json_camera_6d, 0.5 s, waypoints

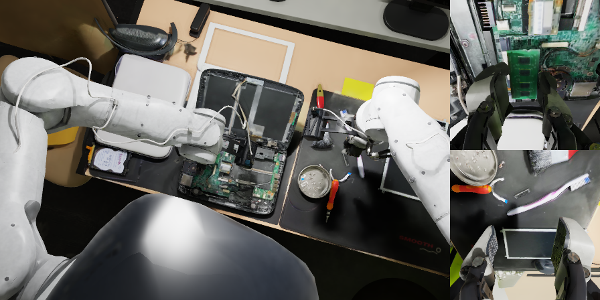R 294 -26 890, 0 18 98, 25 -95 17, 60. L -48 12 1013, 0 17 99, -25 95 -16, 28. Camera 1045, 0 -17 -99
{"right": {"position": [0.294, -0.026, 0.890], "rotation": [-0.967, -0.249, 0.044, 0.253, -0.952, 0.170], "gripper": 0.060}, "left": {"position": [-0.048, 0.012, 1.013], "rotation": [0.967, 0.252, -0.038, -0.255, 0.953, -0.163], "gripper": 0.028}}

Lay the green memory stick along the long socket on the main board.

{"right": {"position": [0.294, -0.026, 0.890], "rotation": [-0.967, -0.249, 0.045, 0.253, -0.952, 0.170], "gripper": 0.060}, "left": {"position": [-0.047, 0.016, 1.022], "rotation": [0.966, 0.254, -0.040, -0.257, 0.953, -0.163], "gripper": 0.017}}
